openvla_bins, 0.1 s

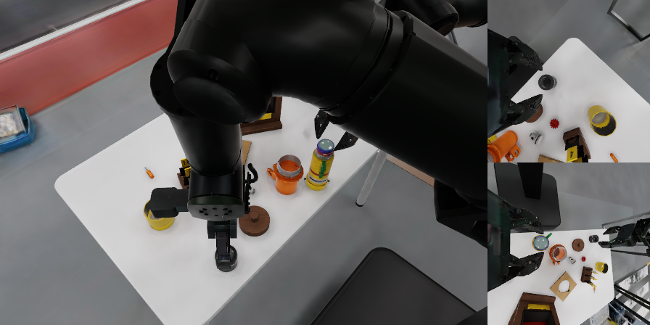R 205 -47 849, -39 79 47, -61 -61 51, 50. L -40 191 770, 0 64 77, -1 -77 64, 65. Camera 789, 0 -63 -77

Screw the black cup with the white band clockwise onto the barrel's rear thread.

128 128 128 128 128 128 140 127 132 133 128 128 128 180
